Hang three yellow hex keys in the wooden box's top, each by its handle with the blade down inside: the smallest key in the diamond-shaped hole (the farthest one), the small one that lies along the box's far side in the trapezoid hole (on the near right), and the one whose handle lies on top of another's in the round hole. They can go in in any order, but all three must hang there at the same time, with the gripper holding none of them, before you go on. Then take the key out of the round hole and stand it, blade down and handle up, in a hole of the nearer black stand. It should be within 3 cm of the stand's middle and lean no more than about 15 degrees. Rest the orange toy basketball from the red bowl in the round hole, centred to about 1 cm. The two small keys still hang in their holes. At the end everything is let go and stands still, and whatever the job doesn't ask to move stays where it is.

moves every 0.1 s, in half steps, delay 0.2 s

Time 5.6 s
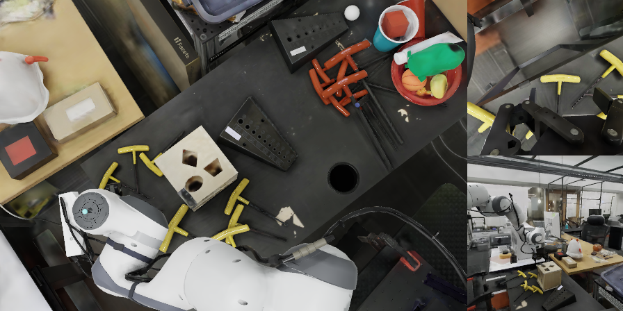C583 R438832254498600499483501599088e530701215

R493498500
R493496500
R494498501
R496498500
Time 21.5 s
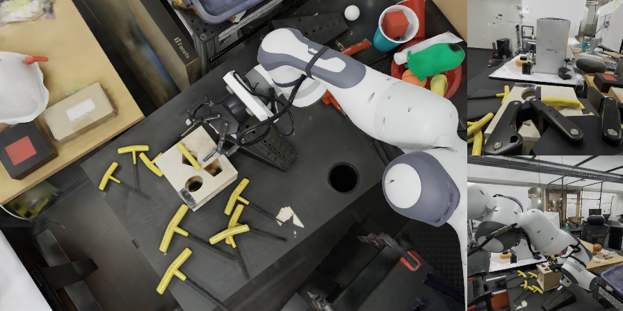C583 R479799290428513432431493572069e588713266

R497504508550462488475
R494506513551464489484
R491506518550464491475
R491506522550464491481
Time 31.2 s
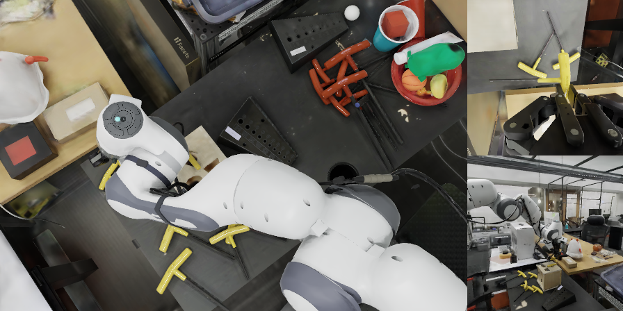C583 R433812290474596495422476443014e545699240

R512378470466500540490
R531380470466502540490
R558384470466502540490
R581388468467502541490
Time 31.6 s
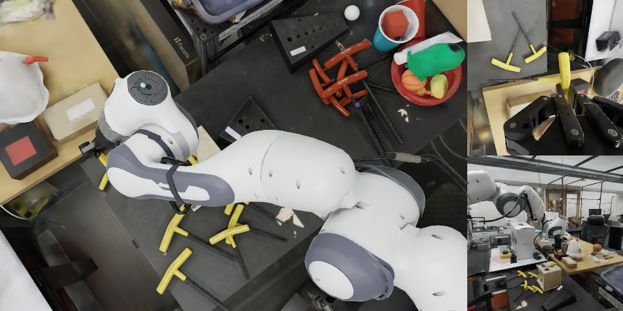C583 R429795288455587480428451451014e554691248

R608394466469502539490
R627398466469502539490e678424561
R630414465474500534490
R623428466480500528490
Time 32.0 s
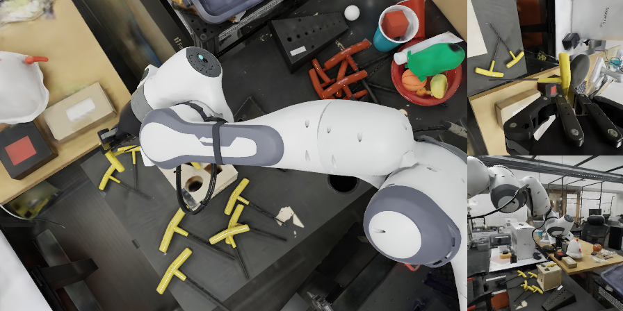C583 R438781288437570466439428465014e572684259

R611438465485500524490
R576452465491500515490
R572454467491500515490
R573454470489500517490
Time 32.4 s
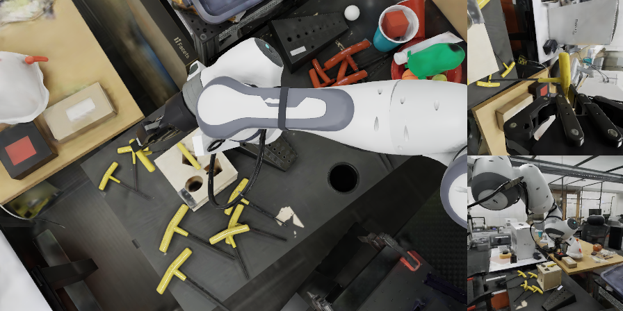C583 R455772287427555460451416476014e594680265

R584450475487500520490
R569456479489500517490
R574458483488500519490
R575458481486500522490
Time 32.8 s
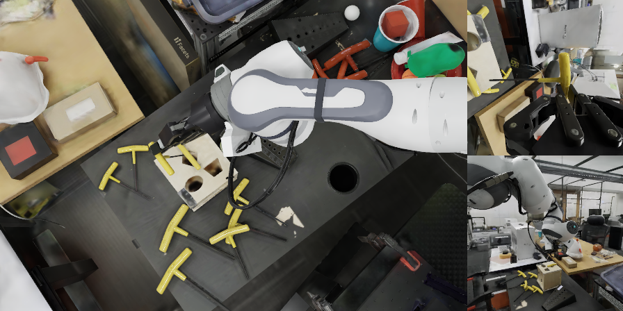C583 R466768285422547458457412482014e607679266

R584454479484500525490
R564460481486500522490
R559480485487500520490
R549498486490500520490
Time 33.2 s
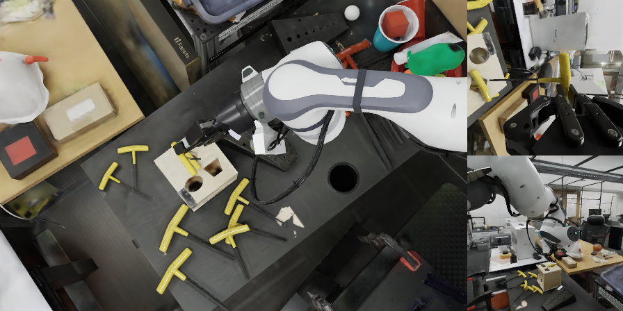C583 R477765285419538456463408489014e619680266

R543508484491500518490
R529516487493500515490
R518520490496498510490
R508518491499498506490
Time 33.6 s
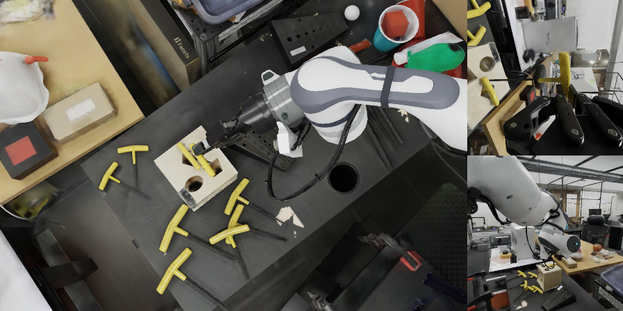C583 R485767285416530455470405494014e628685265

R503514492501498506490
R502508497
R502508501
R501510503
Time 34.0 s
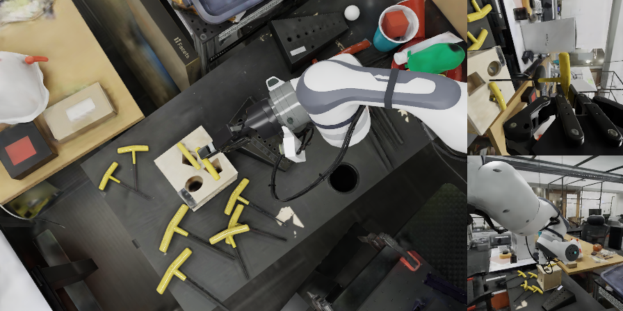C583 R487771283415527455472404496014e630689265

R501512503
R499514502
R498510499
R498504499
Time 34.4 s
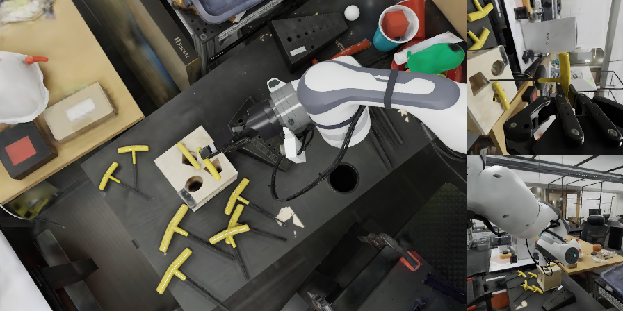C583 R488773284415526455472404496014e630691266

hold
R498496499
R500496500
R498496499
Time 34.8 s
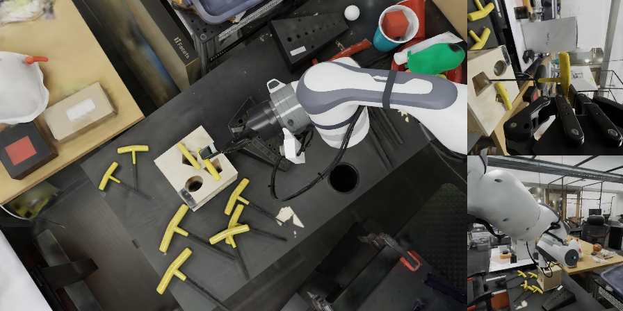C583 R488774284414526455473404497014e630692266

R501496498
R501496498
R501496498
R504496498
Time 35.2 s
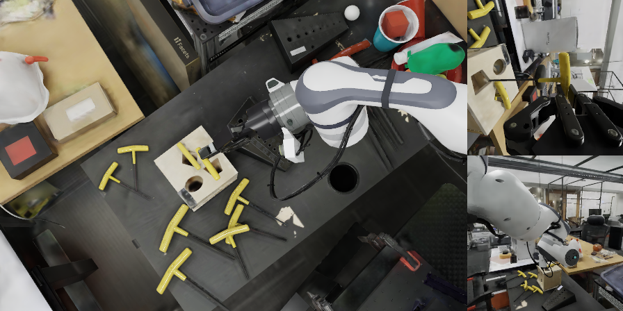C583 R487774284414526455473404495014e630692266

R504496498
R502496497
R502496497
R504496498
R502520497502494504490
R502542497503494507490
R503570499503494507490
R502588501501496506490
R499574502501498506490
R498570503
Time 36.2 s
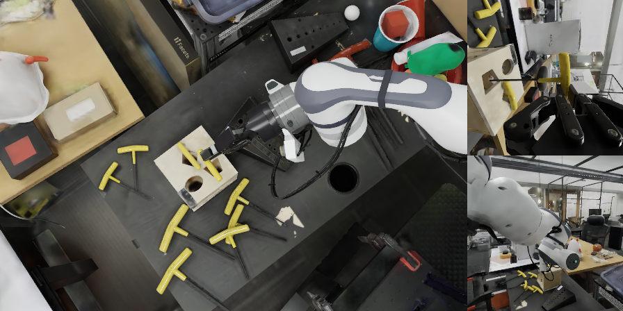C583 R488781283415526454474404493014e628695267

R497562505
R499556506
R500550507e474526505
R500542504e474518505
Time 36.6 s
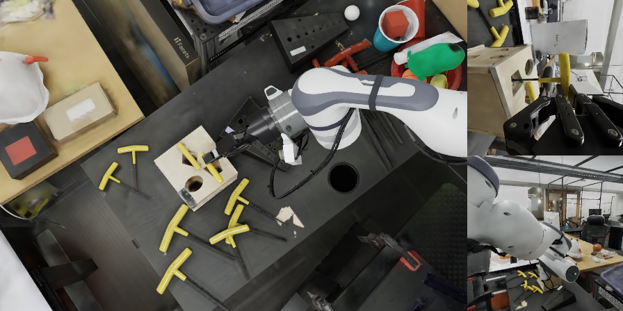C583 R488792283415525454475403493014e626703268

R500532504
R497518505
R497512505
R498510503
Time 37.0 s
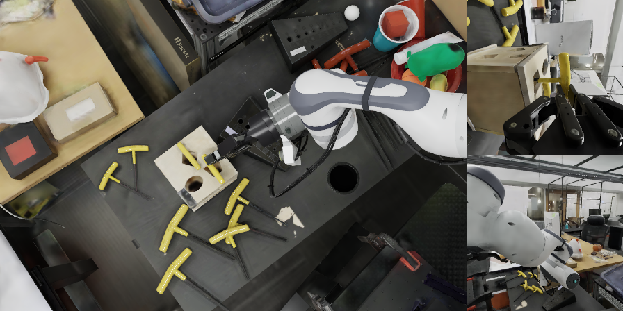C583 R489800284415525453475403492014e624707268

R499512502e479498503
R499508502e479492503
R499510502
R499510502
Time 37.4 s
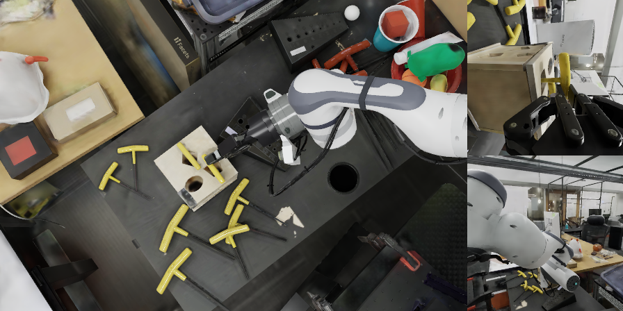C583 R489802284415525453476403492014e622708268

R499504502
hold
hold
R500496500
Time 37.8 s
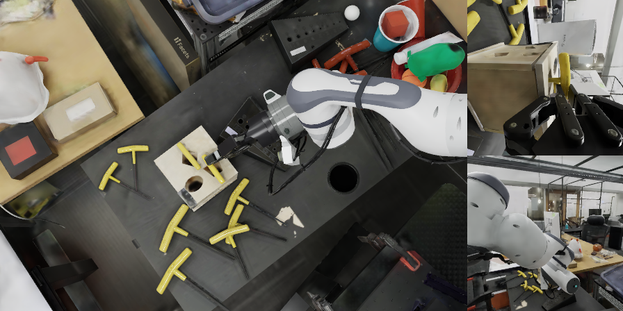C583 R489805284415525453476403492014e620709269

hold
Re489490503
Re490488501
hold
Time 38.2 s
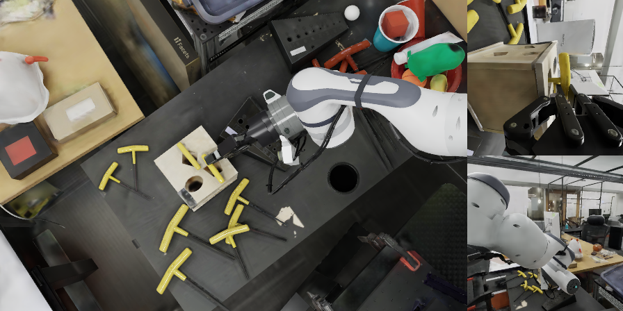C583 R489804284415524453477403493014e620709269

R501496498
R503494499
R504494498
R506496499
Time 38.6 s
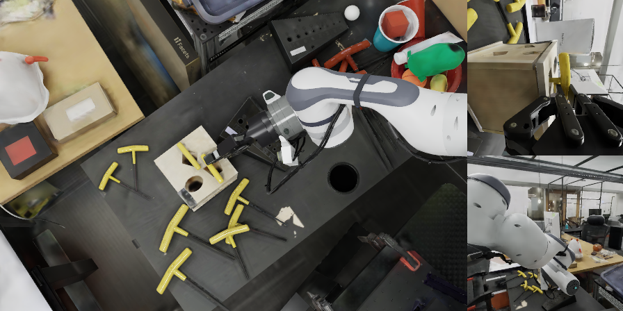C583 R488805285414523454477403493014e619709269

R506498499
R505498496
R505498496
R505498496
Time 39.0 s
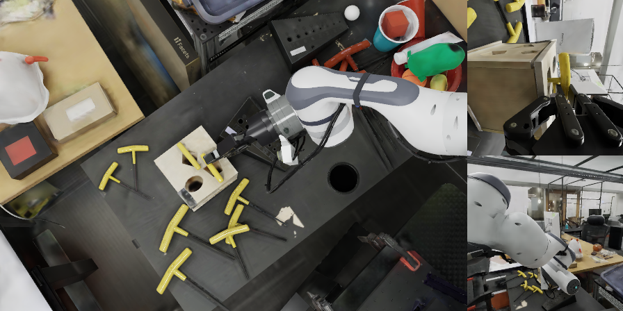C583 R488804285415523454477403493014e619708269

R505498496498498499514
R505498496498498499509
R504500498501498498509
hold
R520490505
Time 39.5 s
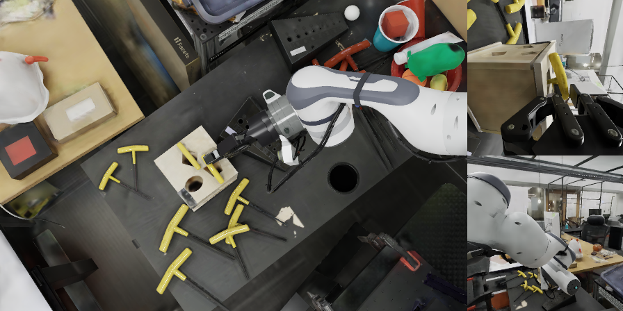C583 R489804285415523453478403493022e619708269

R538480514501498494500e507454500
R546476517511486493505e497438501
R549474516522476490505
R538480507531466488500
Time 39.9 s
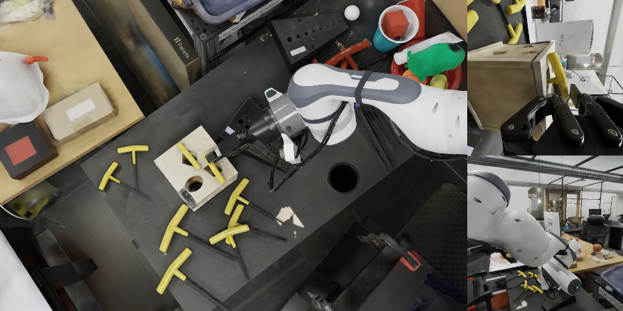C583 R491803286415524452477403492023e619706269

R524490499537460485500
R513500480540458485500
R508506468540458485500
R509508451539458487500
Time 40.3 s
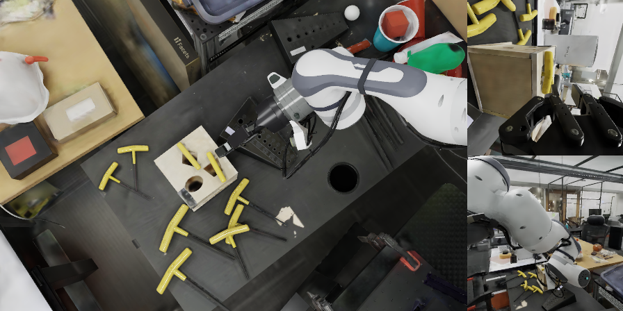C583 R496799288423533445476406476028e616697269

R513508442541458488500
R516506432541460488500
R518506429541460488500
R519506424543462487500
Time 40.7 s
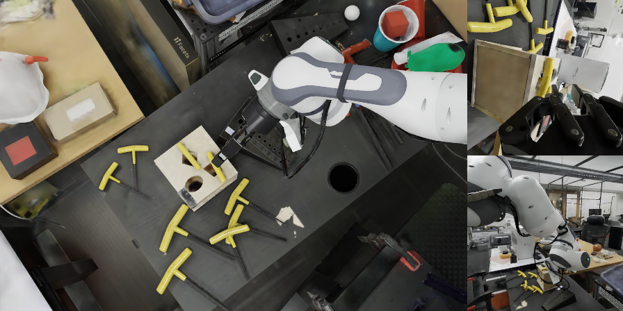C583 R494798282437547438480413455028e609689269

R518508422544460485500
R518510422546460486500
R518510422546460486500
R518514426548460487500
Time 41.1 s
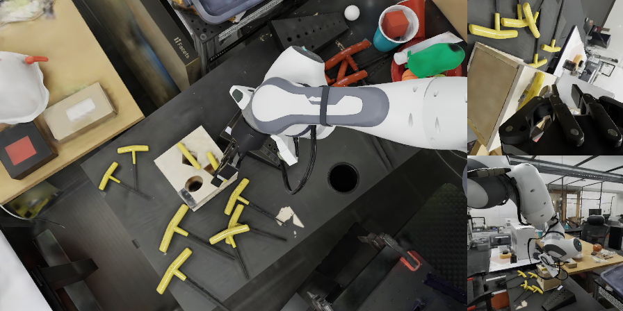C583 R494798271452561436487424437028e603680266

R518518429548460487500
R518526433547460489500
R517530438547460489500
R514540443547462489500
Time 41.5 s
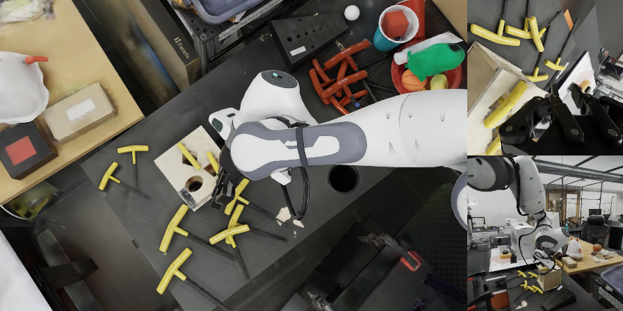C583 R495800260469575442498438421028e594670262

R512546446546462491500
R507554450546462491500
R505562454545462492500
R503564457543462491500
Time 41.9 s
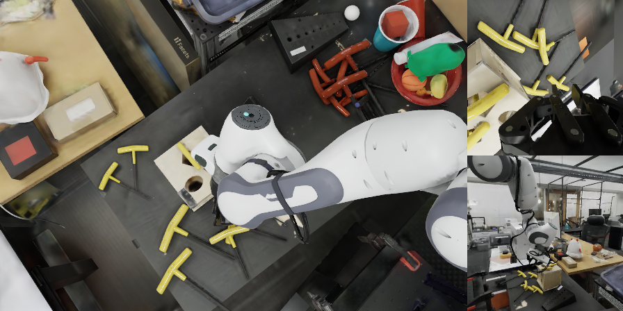C583 R496806251484587454513455411028e583664256

R500562458542464493500
R498544468531474496500
R498538473530474497500
R501536479530474497500
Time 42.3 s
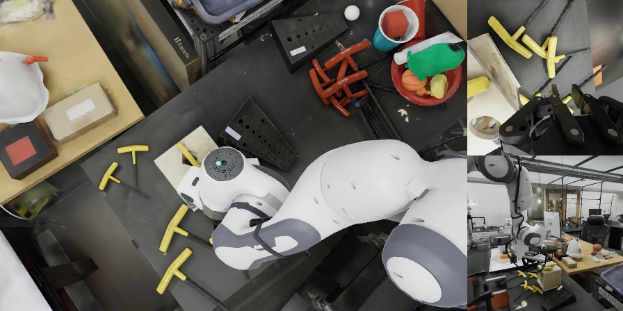C583 R496815246497595470529473408028e570662248

R505530484524478499500
R503530480519484500500
R503528480511488502500
R503528483508492503500
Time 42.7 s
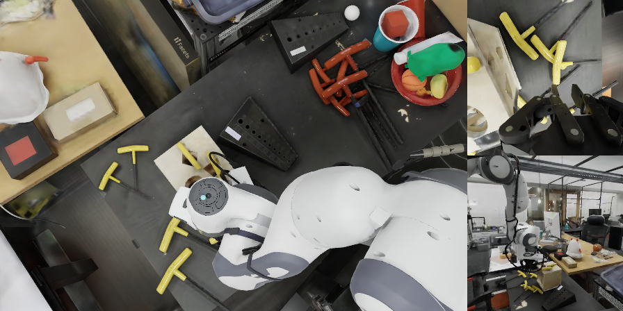C583 R496820245503599484540484410028e561662242

R503530483505494503500
R502532482505494503500
R500536477505494503500
R499540476505494503500
